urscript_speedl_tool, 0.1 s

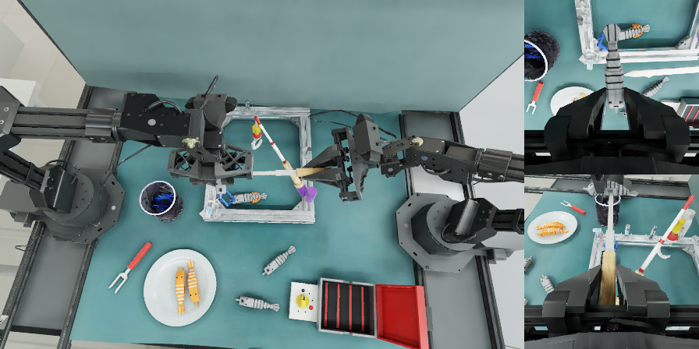R 102 588 235, -92 39 -5, -5 0 100, 15. L -85 571 210, 6 100 0, 100 -6 -3, 20. Camera 802, 1 93 36, 100 -1 0

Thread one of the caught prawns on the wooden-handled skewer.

speedl(in_tool([0.000, 0.000, 0.000, 0.00, 0.00, 0.00]), a=5) # right
rq_move(255) # right
speedl(in_tool([0.001, 0.023, 0.000, 0.00, 0.00, 0.00]), a=5) # left
rq_move(242) # left
